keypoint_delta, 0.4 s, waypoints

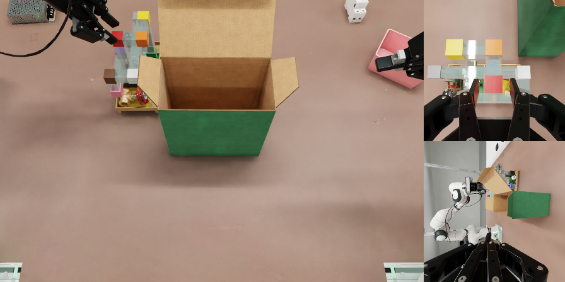R 270 435 318, -93 38 0, 38 93 0, 0. L -212 594 516, 49 87 1, 2 0 -100, 44. Camera 834, 1 92 40, 100 -1 0

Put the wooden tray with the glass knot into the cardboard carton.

R500500500500500500500500500 L513522502500499503500500494
